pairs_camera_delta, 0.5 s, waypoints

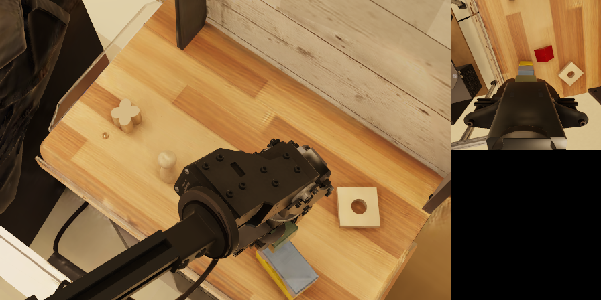R 44 68 655, 1 33 95, 77 -60 20, 29. Camera 767, 0 -33 -94

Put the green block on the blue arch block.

position x=+10 y=+22 z=+21 rotation rx=-0.2 ry=-0.5 rz=+1.0 grip=-29
